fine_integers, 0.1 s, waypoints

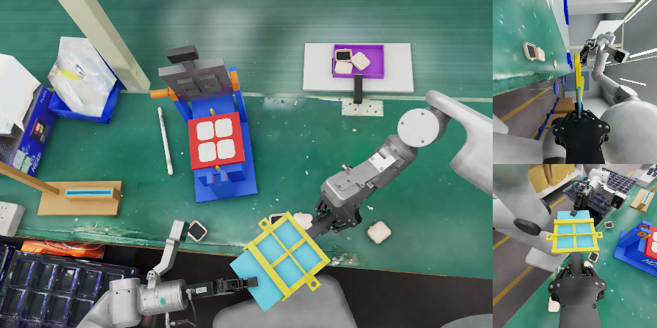R 259 -166 137, -26 72 -65, 94 34 0, 20. L 199 1 121, -16 -99 0, 0 0 100, 3. Camera 142 -60 857, 37 0 -93, -31 -94 -12
25871,-16594,13687,-13529,-19298,-6307,1986,19928,63,12122,15644,-1267,-1327,284

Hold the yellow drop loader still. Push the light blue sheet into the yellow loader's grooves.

25794,-16400,13804,-13513,-19196,-6276,0,20061,-12,12246,15667,-1318,-1407,2222
